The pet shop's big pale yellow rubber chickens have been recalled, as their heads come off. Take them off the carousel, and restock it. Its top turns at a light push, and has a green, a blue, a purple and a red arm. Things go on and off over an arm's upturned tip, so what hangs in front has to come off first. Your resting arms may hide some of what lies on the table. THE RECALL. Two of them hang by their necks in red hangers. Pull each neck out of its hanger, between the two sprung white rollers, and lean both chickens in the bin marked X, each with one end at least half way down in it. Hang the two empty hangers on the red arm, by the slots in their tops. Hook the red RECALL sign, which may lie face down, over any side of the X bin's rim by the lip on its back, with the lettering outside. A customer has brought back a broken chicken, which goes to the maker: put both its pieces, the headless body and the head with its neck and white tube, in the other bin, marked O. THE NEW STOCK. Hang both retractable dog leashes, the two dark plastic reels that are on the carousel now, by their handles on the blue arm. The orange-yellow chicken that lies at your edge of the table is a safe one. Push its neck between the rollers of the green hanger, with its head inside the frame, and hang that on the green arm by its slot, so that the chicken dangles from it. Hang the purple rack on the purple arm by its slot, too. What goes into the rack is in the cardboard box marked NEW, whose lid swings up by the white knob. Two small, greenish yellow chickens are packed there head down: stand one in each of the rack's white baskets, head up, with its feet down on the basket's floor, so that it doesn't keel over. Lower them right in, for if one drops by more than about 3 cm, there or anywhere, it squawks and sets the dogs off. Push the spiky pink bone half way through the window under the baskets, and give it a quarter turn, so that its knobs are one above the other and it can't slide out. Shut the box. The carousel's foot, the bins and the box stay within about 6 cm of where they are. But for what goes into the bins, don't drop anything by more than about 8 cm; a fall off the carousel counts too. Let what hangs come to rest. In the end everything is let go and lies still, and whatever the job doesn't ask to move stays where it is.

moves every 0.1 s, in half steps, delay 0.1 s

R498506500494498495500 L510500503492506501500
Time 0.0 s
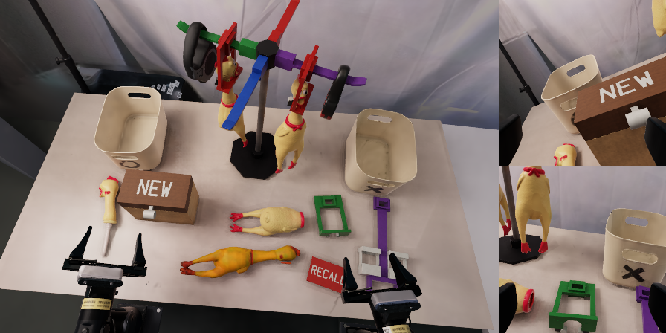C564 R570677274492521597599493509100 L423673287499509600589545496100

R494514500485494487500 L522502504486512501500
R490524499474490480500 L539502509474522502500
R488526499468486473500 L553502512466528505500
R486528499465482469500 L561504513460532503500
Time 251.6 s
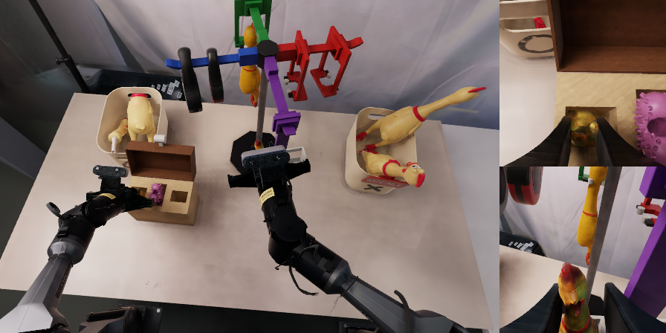C564 R507644326486534593597488519030 L421695320505582557600501490020

R513500433491496511500
R521496432484496519500
R522498446476492530500
R517504459473490534500
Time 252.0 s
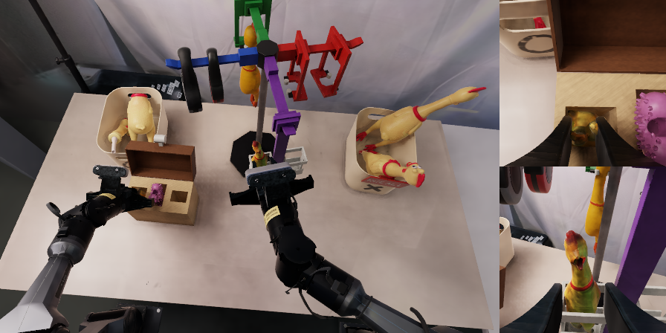C564 R509643315481539590598497522030 L421695320505582557600501490019

R511506467473486538500
R510506473475486540500
R510504475477488542500
R510500477479490544500
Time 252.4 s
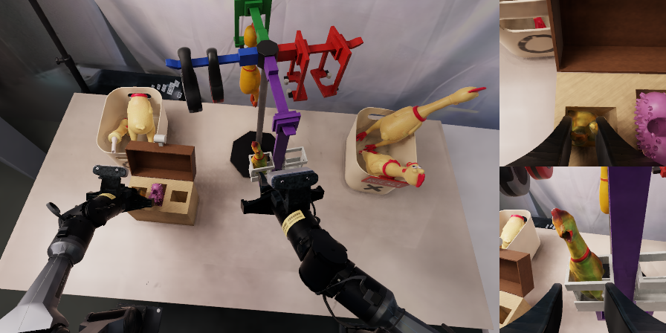C564 R511645310466547582594521527030 L421695320505582557600501490019

R510498475482492548500
R508496475486492549500
R510494475490496551500
R510492477492498551500
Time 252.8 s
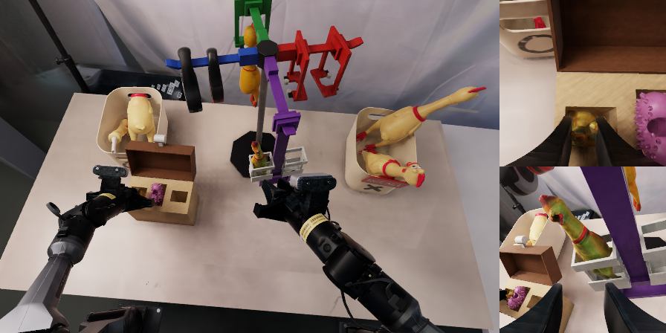C564 R513647305452545576585546526030 L421695320505582557600501490019

R512490479496502550500
R514486481498506552500
R516486479498508552500
R516486479498508554500
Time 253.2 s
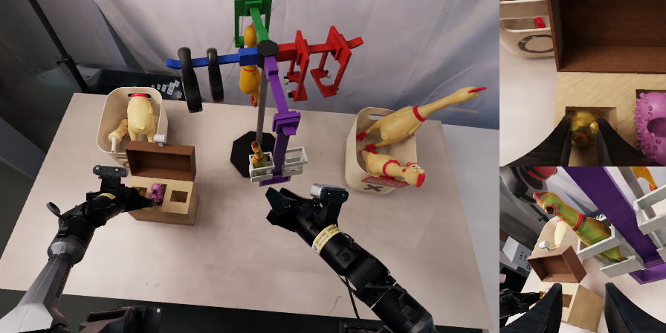C564 R514648301444535575571567522030 L421695320505582557600501490020

R516486477496508554500
R516486479496508554500
R518484480498510552500
R520484480500510552500
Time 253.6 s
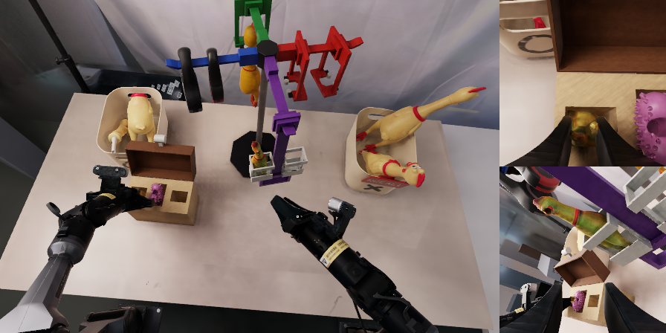C564 R516649297439522576551584517030 L421695320505582557600501490019

R522484478500512550500
R522486476500514548500
R526488474500518546500
R530490475498522544500
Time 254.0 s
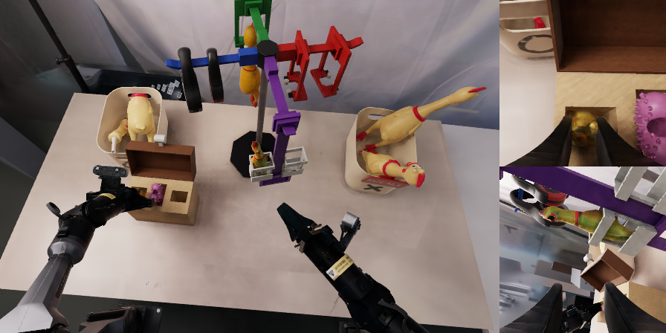C564 R518649292439508579529595512030 L421695320505582557600501490019

R527488486501520532500
R529490492498520524500
R525492490498518520500
R525496490495518518500
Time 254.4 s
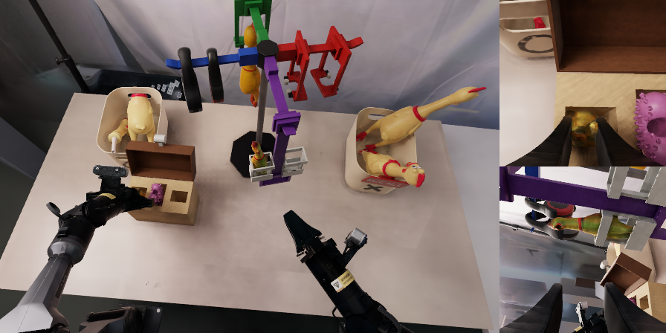C564 R520648289445500584513599508030 L421695320505582557600501490019

R525498492495518514500
R525498492495516512500
R523500492493516511500
R523502492491516509500
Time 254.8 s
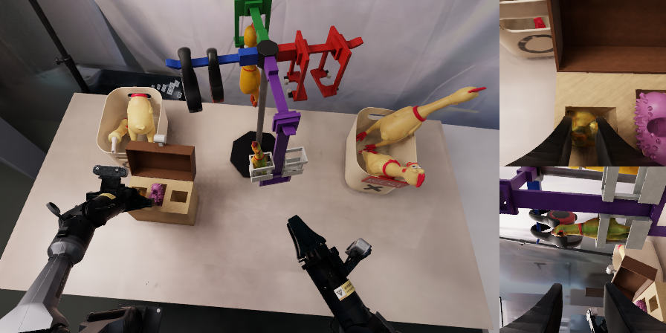C564 R522648286450499587506600504030 L421695320505582557600501490019

R522502496493514507500
R518498501496510504500
R512494503500508502500
R508494503
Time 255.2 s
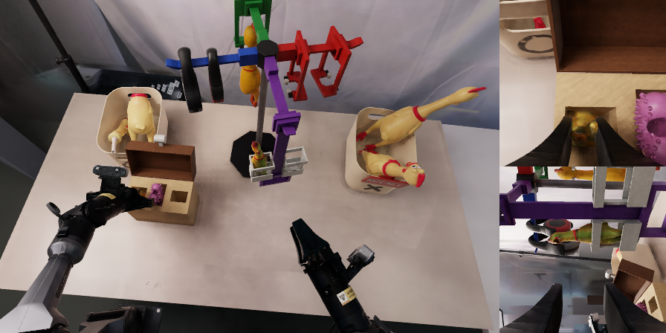C564 R523649285454501589503600500030 L421695320505582557600501490019

R508494503
R508494503
R506496502
R502496502
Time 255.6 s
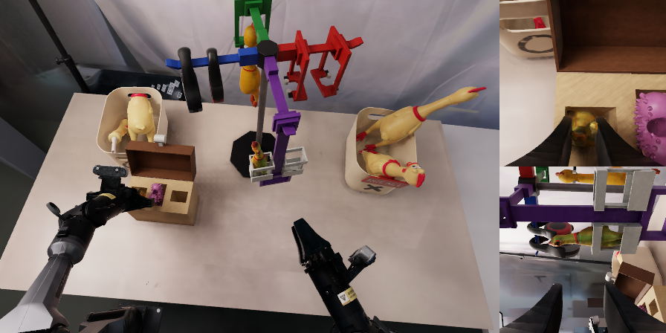C564 R524649286456501590504600501030 L421695320505582557600501490019

R502494500
R500496500
hold
hold
